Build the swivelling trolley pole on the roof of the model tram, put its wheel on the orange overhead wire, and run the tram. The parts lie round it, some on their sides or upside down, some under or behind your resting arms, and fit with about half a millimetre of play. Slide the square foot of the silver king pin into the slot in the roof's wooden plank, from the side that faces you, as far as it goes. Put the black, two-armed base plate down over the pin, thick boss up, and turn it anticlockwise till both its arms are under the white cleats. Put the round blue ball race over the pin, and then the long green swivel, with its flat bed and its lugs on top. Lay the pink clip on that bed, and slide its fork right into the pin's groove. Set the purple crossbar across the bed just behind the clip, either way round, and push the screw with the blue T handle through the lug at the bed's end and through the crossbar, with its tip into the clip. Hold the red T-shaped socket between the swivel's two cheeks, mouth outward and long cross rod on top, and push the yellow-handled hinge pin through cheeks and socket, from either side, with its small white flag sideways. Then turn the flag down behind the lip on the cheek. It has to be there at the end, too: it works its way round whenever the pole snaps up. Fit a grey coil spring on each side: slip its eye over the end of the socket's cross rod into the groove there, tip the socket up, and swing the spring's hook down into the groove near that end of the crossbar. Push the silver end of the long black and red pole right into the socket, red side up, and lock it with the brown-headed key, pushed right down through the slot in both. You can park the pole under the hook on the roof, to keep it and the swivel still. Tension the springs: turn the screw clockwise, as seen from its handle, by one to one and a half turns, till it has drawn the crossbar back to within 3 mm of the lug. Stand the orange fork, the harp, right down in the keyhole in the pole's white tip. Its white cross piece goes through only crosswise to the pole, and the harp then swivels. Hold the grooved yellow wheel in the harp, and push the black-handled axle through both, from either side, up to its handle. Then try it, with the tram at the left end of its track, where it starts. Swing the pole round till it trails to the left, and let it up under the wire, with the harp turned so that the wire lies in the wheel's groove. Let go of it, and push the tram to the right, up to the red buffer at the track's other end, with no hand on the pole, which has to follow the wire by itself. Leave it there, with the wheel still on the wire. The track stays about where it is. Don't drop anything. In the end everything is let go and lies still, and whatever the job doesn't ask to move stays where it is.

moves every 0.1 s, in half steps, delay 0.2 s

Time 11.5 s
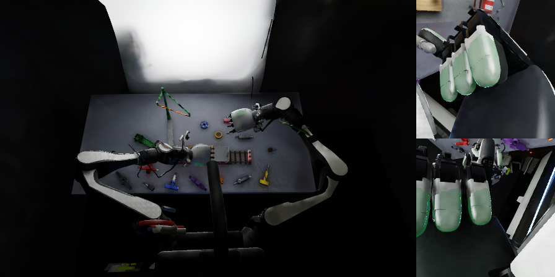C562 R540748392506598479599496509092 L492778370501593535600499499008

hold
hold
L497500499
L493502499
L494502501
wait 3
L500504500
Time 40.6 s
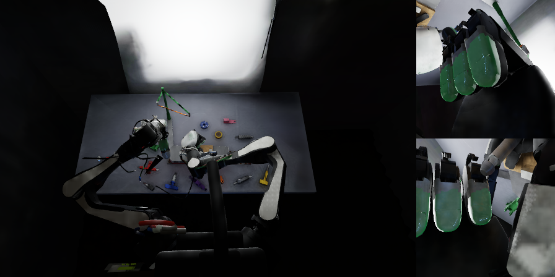C562 R492785381500600501531500405033 L457739365522592468481536591084

R500506500
R500506500
R500500500
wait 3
R501502502500490500490
R503502501502480499490
R499504498500474500490
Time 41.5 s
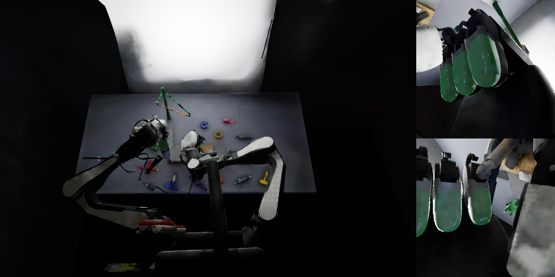C562 R492785381501600501532501405033 L457739365522592468481536591084

R499504498499474503490
R502504499499476503490
R502504499498476501490
R503502501498476501490
R503504501498476501490
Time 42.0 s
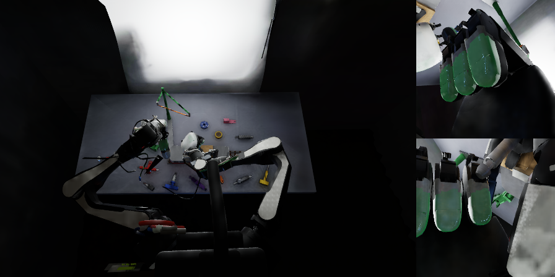C562 R492785381501600502549501413033 L457739365522592468481536591084

R503504501500474500490
R503502501500474500490
R503502501500474500490
R503502503500476500490
R505502502500486500490
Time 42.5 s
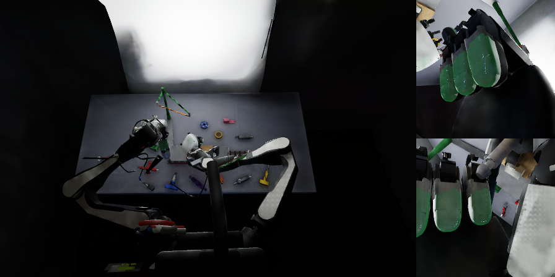C562 R492785381501600502564501423033 L457739365522592468481536591084

R503502503500494500490
R503504501
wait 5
R499504498500496500515
R500504500500498500515
R500504500500498500513
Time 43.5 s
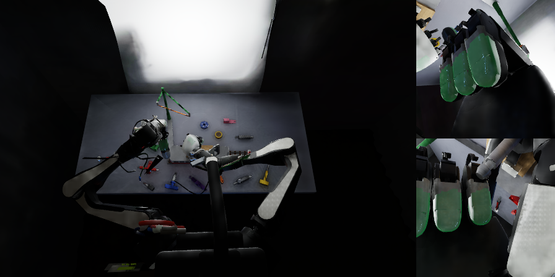C562 R492785381500600501571501430033 L457739365522592468481536591084

R502504499500500500507
R504502498499500498505
R504502500499500498505
R504504498498502501505
R502502499
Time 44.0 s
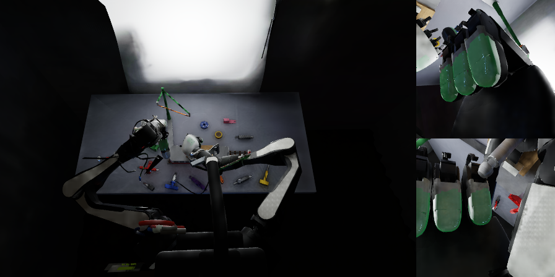C562 R492785381500600503573502432037 L457739365522592468481536591084

R501502497
hold
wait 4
R502476499
R502450499
R524422516504496505511
